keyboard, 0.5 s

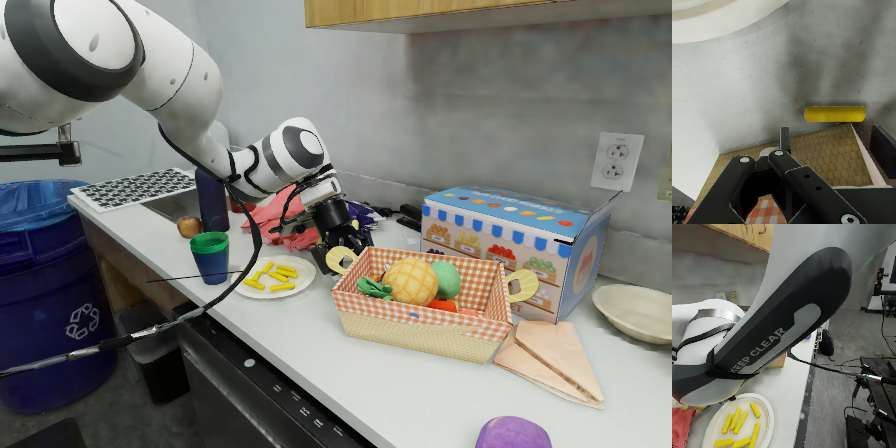R 33 405 680, 36 83 -43, 75 2 66, 63. Camera 432, -1 38 92, 100 3 0

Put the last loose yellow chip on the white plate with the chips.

> x1
